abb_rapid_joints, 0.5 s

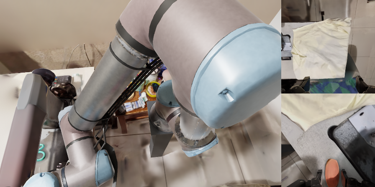R joints 110 -79 130 -144 -89 148, 367 -4 23, 3 3 -100, 79 -62 0, 39. L joints 71 -126 113 -102 -81 -15, 376 337 413, 46 1 -89, 2 100 3, 87. Camera 142 14 765, -4 -49 -87, -99 10 -1
T_ROB_R: MoveAbsJ [109.7,-78.7,130.0,-143.7,-88.9,148.3], vmax, fine, tool0;
T_ROB_R: g_MoveTo 39.2;
T_ROB_L: MoveAbsJ [71.0,-125.6,112.6,-102.1,-80.5,-14.7], vmax, fine, tool0;
T_ROB_L: g_MoveTo 87.0;

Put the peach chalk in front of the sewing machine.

T_ROB_R: MoveAbsJ [109.4,-85.1,131.8,-139.0,-88.9,148.1], vmax, fine, tool0;
T_ROB_R: g_MoveTo 39.6;
